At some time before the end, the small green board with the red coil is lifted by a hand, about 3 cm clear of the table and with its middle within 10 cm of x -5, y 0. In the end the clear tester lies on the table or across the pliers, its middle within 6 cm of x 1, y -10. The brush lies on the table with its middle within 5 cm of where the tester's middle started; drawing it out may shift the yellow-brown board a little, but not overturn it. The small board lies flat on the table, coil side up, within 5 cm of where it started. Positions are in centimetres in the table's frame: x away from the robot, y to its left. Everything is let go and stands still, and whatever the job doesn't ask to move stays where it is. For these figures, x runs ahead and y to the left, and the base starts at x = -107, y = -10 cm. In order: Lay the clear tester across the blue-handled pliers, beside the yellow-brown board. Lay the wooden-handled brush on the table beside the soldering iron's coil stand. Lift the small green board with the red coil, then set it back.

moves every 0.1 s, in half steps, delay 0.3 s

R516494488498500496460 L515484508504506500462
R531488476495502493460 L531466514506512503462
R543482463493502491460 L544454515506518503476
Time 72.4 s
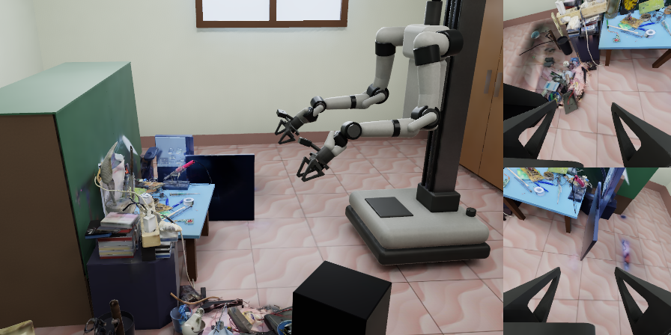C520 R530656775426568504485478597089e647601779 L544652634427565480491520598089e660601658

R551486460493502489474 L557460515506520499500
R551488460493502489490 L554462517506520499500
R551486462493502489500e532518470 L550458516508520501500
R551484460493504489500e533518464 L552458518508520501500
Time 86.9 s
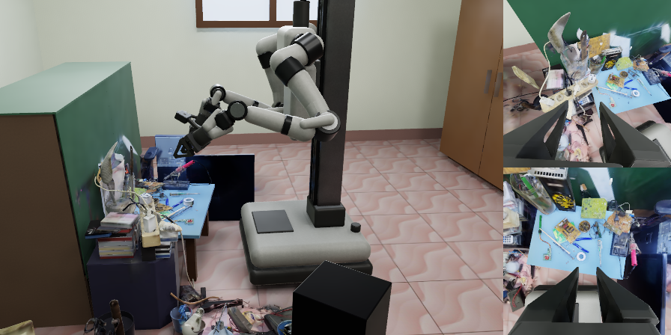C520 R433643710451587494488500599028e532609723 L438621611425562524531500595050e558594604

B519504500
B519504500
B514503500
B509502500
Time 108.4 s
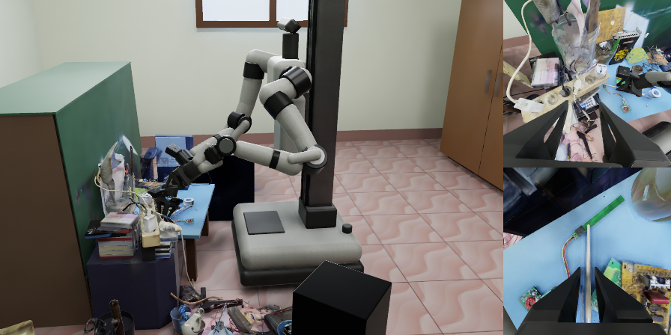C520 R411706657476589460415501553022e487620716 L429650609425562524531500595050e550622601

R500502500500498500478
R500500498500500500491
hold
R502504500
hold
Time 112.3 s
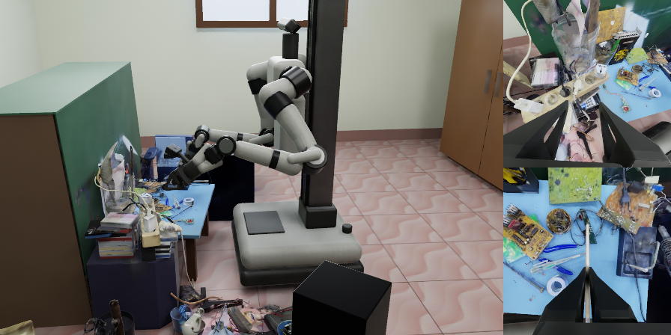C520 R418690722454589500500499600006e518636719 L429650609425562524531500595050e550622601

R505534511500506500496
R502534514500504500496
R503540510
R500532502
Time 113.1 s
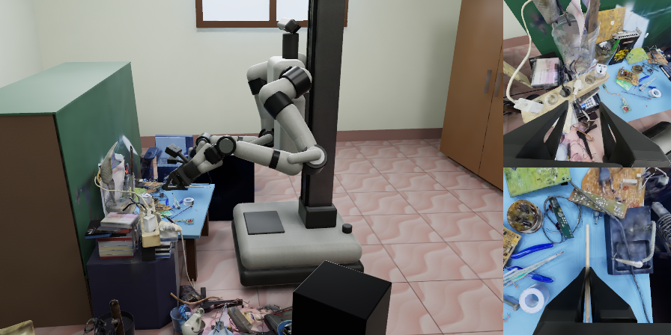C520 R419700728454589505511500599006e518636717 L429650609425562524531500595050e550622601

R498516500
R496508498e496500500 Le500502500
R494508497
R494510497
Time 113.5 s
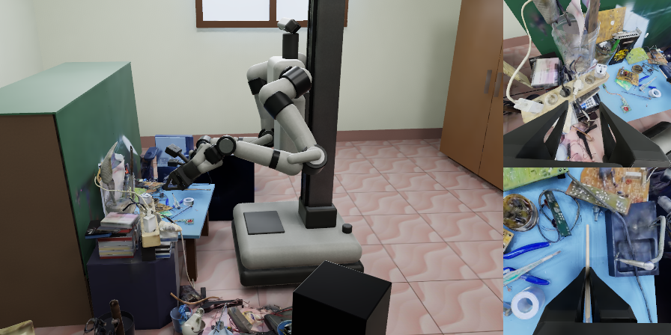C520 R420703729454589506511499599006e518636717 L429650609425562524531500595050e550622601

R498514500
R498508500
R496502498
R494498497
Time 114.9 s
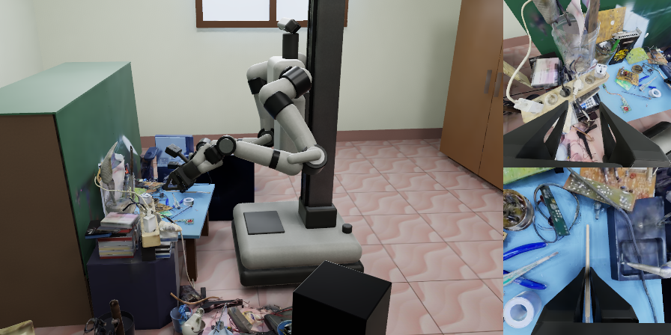C520 R419706728454589505511500599013e517636717 L429650609425562524531500595050e550622601

hold
hold
hold
hold
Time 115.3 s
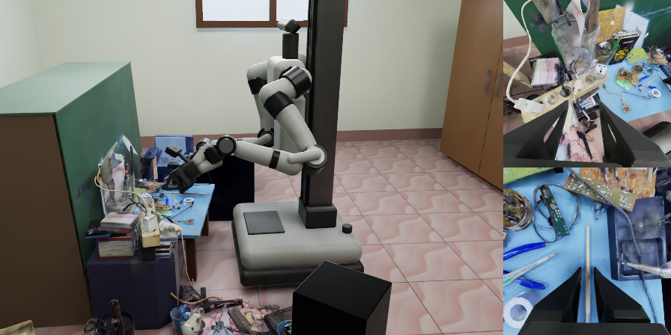C520 R419706728454589505511500599020e518636717 L429650609425562524531500595050e550622601

R506476499502500504500
R506476499e520506502 Le500500498
R510464499501500506500
R520454498503500508500 L503508508498506498500
R524434503505500513500 L504514517495512495500
R522452501503498508500 L504516517495512495500
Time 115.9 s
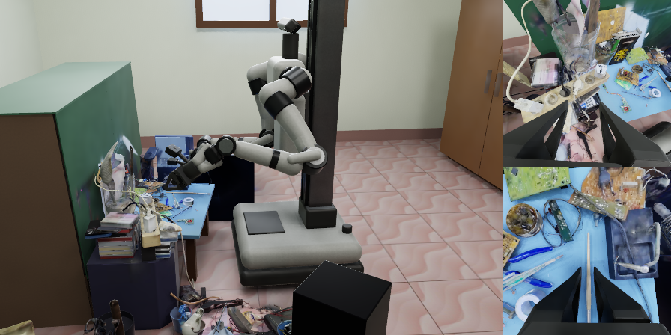C520 R418701728450587505512501599020e520637716 L429650609425562524531500595050e550622601

R512454503501486508500 L503520525493518493500
R503444504499474510500 L504528531489526491500e481462453
R500456504501480508500 L503522523491520493500e484466462
R499458506501478508500 L502522518489518493500
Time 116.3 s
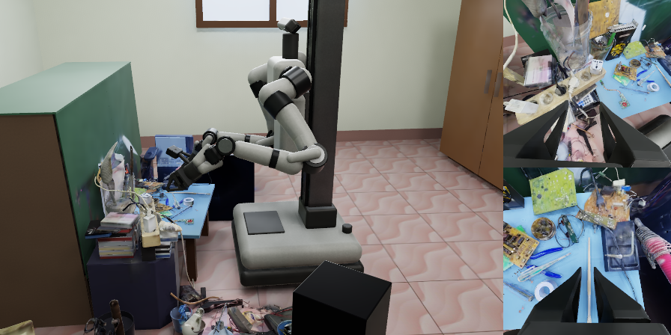C520 R420689728443582504510501600020e527638718 L430652612429565527537502593050e549620599

R496444502499470512500 L504528533487526490500
R491426509500466516500 L508534537485532488500
R491432509500466514500 L502530531483530490500
R491432505500466514500 L502530532485530490500
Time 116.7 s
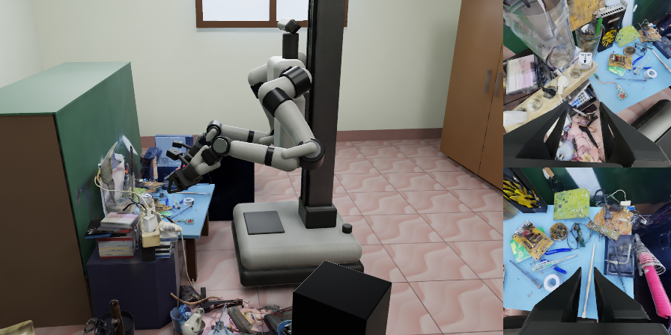C520 R420679727437578492492504600020e530637728 L432657618438571533551505586050e546614592

R488426503500466516500 L504530535485530490500e452462478
R488424501500466516500 L502530531485530490500e450466484
R488428501500466516500 L501526528485530490500
R492440501500472514500 L497526528485530492500
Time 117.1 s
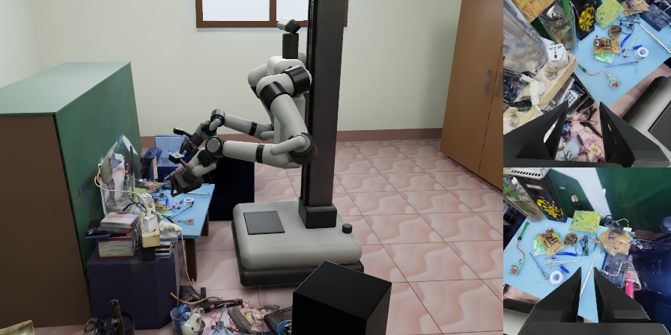C520 R418665728434571475469504595020e532635742 L434665627452579538569507572050e538608587

R494456499499478510500e494480546 L498526536485530492500
R499480496500488504500e496486532 L499528542487532490500
R500494500 L499526540487530490500
L497526538487530490500
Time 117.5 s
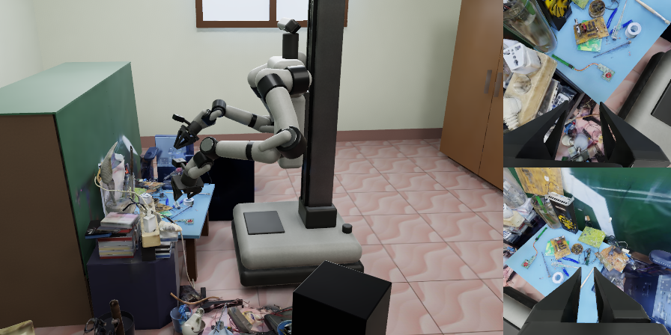C520 R415652729433563460450501587020e531631752 L436672633467587537583508555050e529603586

L499528542487530490500
R502504500 L499528542487530490500
R502504500 L501528542487532490500
L498530536487526490500
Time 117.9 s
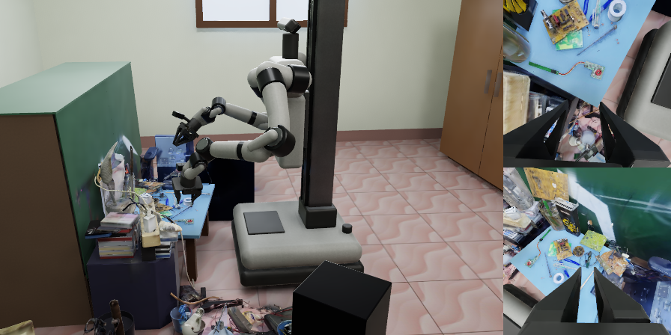C520 R414649729433562458447501585020e531629755 L437679640483593533594505535050e520603589

Re500494514 L497530528487516492500
Re498492516 L497526522490512497500
L500522518492510497500
L499520508492506497500
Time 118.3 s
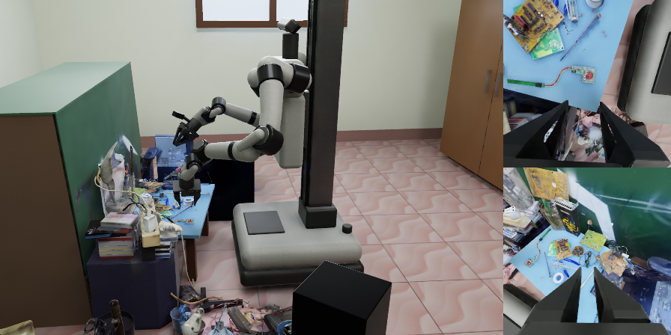C520 R415649729433562458447500585020e531629756 L438686647495597526599501517050e512603595

L499516506494502497500
L499514506494500499500
L502518502494500499500
L501518504494502497500
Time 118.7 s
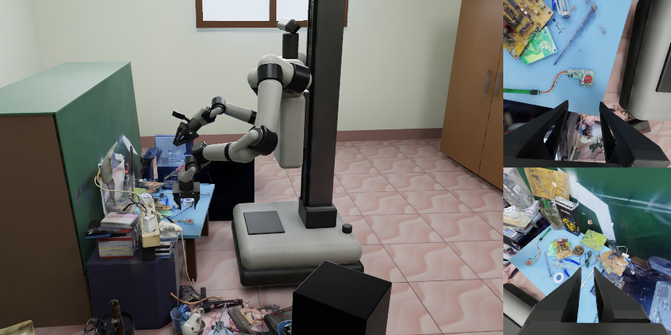C520 R415649729434562458447500585020e531628757 L438690650498598520599500512050e508605599

L500518504494502499500
Re498494514 L501510504
Re498494514 L500504502
hold
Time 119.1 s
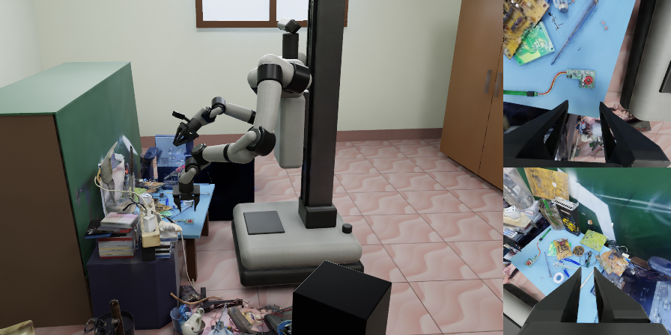C520 R415650729433562458447500585020e531628758 L438693650499599516599500511050e507606601

hold
hold
hold
hold
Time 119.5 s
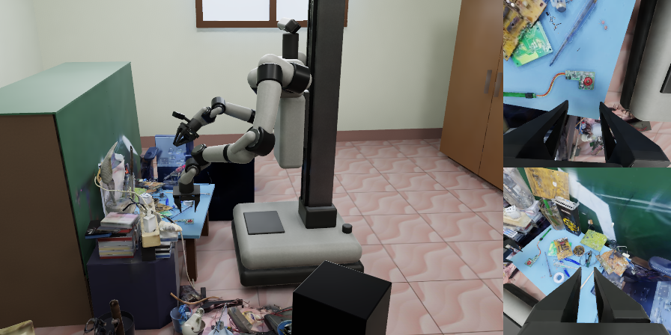C520 R415650729434562458447500585020e530627759 L438694651499599516599499511050e506606601

hold
hold
hold
L503522508
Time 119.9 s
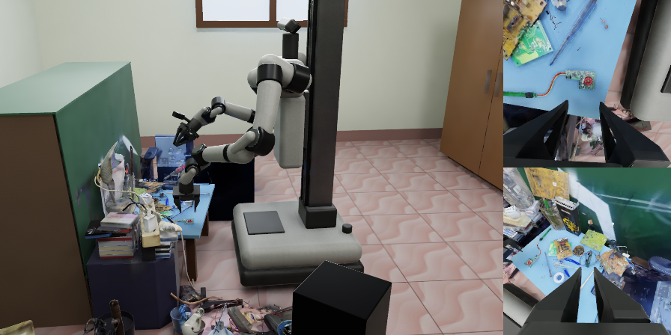C520 R415650729434562458447500585020e530627759 L438694651499599515599500511050e506606602

L504540515
L504536517
L506532519
L501528512
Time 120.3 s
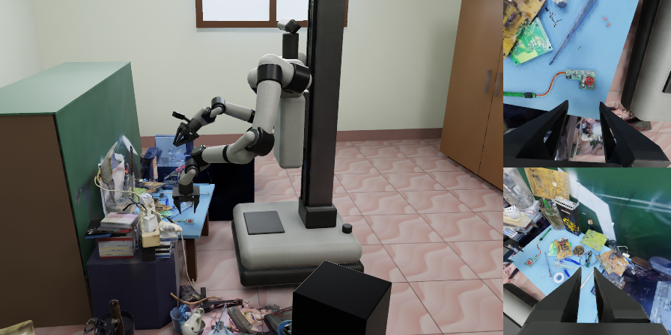C520 R415650729434562458447500585020e530627759 L437696650499599514599500511050e506607603

L501526510
L501522508
L499518508
L497512506
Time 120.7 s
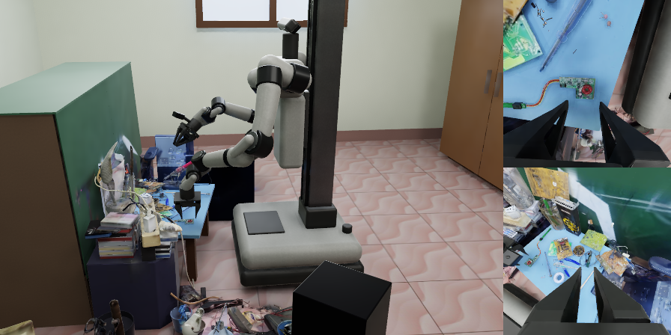C520 R415650729434562458447500585020e530627759 L438702653500599514599499511050e505610606

L496510503
L494512499
L496514500
L498512500
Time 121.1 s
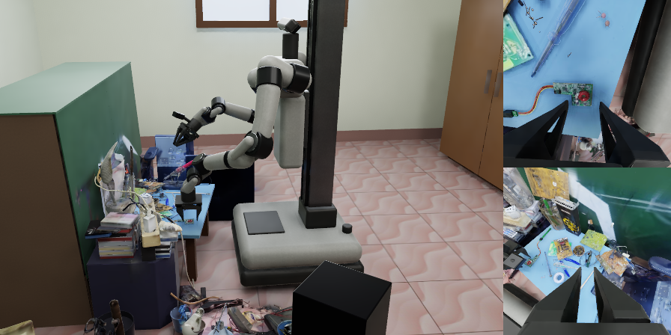C520 R415650729434562458447500585020e530627759 L439705654500599515599499510050e505612608

L496508501
L496504500
L496500500
L496500500
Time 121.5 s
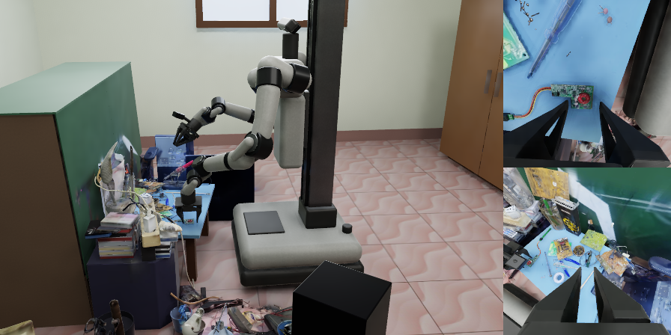C520 R415650729434562458447500585020e530627759 L439707654500599514599499510050e505612609

hold
hold
hold
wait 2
L500500502500500500460
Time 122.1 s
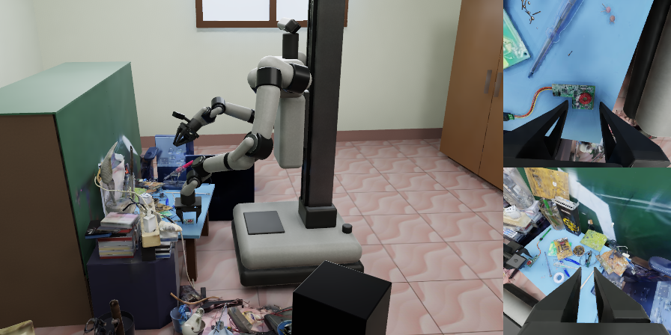C520 R415650729434562458447500585020e530627759 L438707654499599515599499511050e505613609

L500502500500500500460
L500502500500500500463
L500502500500500500467
L500502500500500500467
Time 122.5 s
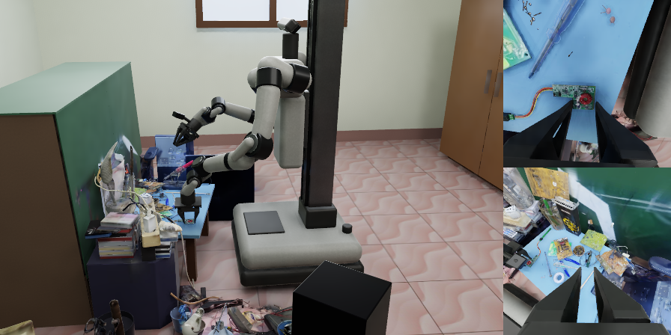C520 R415650729434562458447500585020e530627759 L438707654499599515599499511035e505613609

L500502498500498500467
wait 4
L500482502
L500462500
L502454500
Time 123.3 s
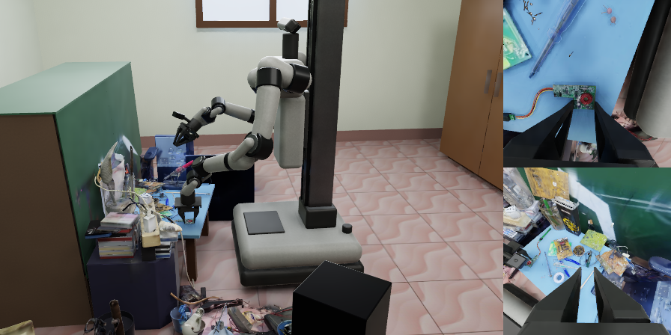C520 R415650729434562458447500585020e530627759 L438707654499599515599499511034e505613609

L505458493
L507476495
L504494497
L508504497
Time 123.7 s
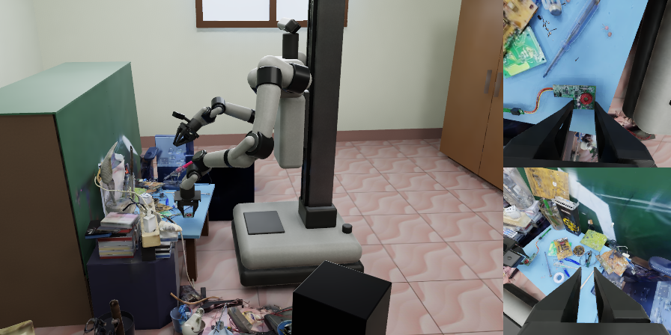C520 R415650729434562458447500585020e530627759 L437700655497599516599501512034e506611607

L510504499
L510504499
L508504497
L504502497
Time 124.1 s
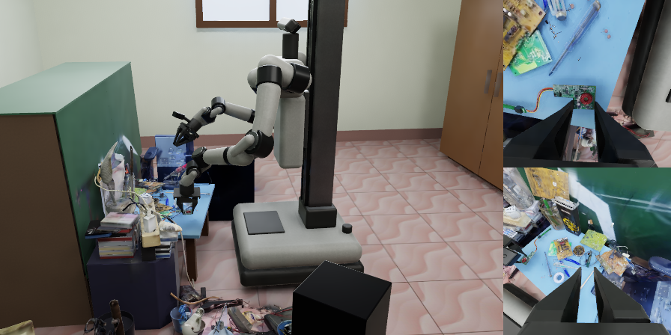C520 R415650729434562458447500585020e530627759 L437698655497599516599502512034e505610605

hold
hold
hold
hold
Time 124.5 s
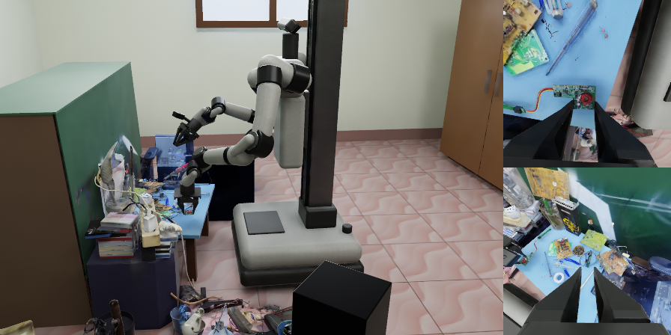C520 R415650729434562458447500585020e530627759 L438698655498599516599500511034e505610605

hold
L500516500
L500526500
L498524502
L495516511
L491516509
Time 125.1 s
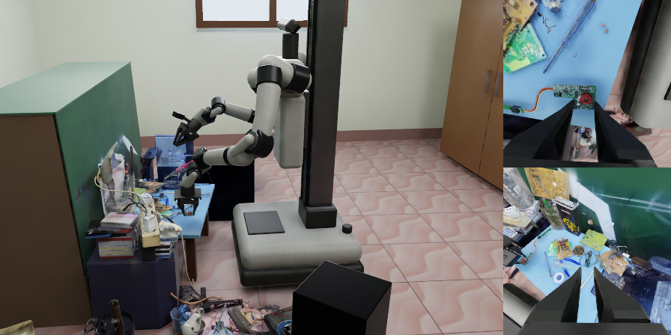C520 R415650729434562458447500585020e530627759 L439700653499599514599499512034e505610605

L492518503
L491516505
L491514507
L491512507
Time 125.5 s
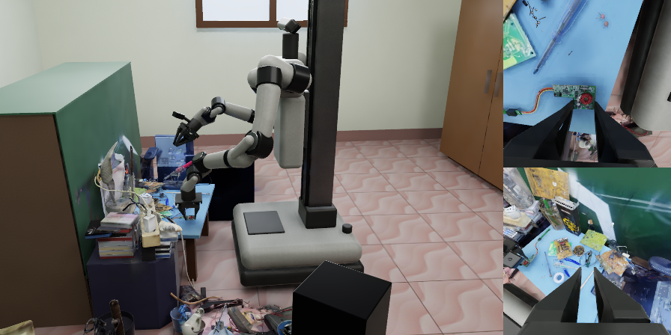C520 R415650729434562458447500585020e530627759 L439703653501599514599498511034e505611607

L491512505
L491508505
L491502507
L491500505
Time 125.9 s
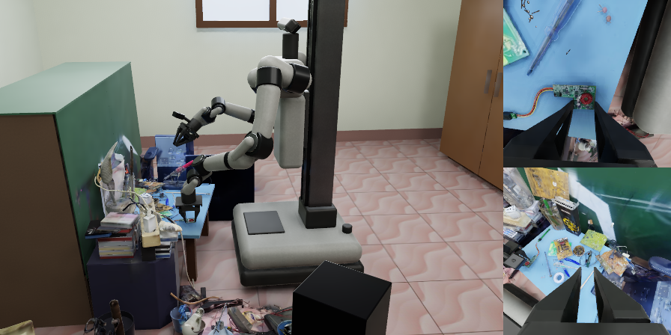C520 R415650729434562458447500585020e530627759 L439706654501599514599498511034e505612608

L489500505
L489500505
L491500505
L496500503
hold
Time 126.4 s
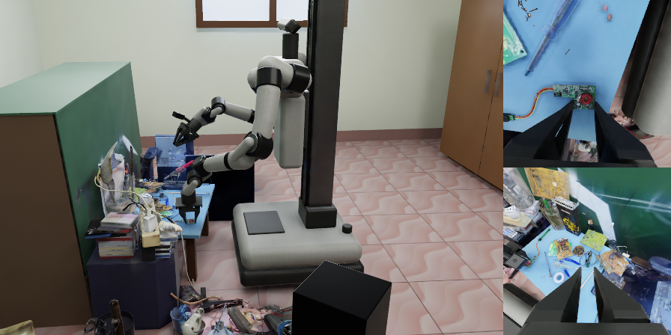C520 R415650729434562458447500585020e530627759 L439707654500599515599498511034e505612609

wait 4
L498496500502502500517
L500490500502502500517
L500464496506500501515
L503442490510498499500
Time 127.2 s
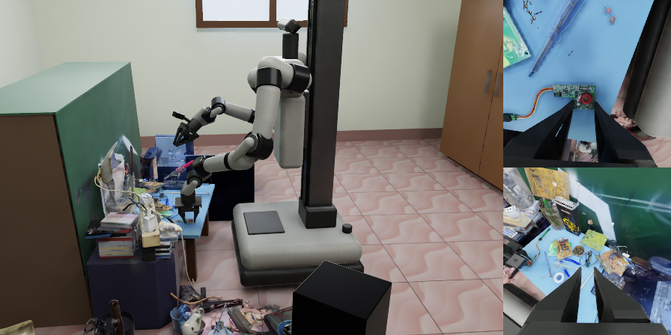C520 R415650729434562458447500585020e530627759 L438707654499599515599499511034e506613609

L516426486518498498500
L520416484524498499500
L531414490528500499500
L541418495530500500500
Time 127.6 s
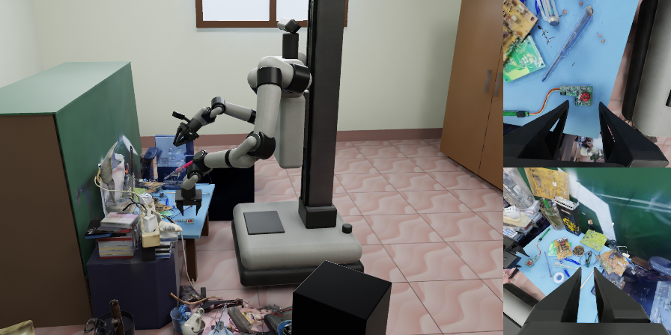C520 R415650729434562458447500585020e530627759 L438698657497597523599500510049e508610604

L543442497524500499500
L533462494516500500500
L519484494508500499500
L511498495
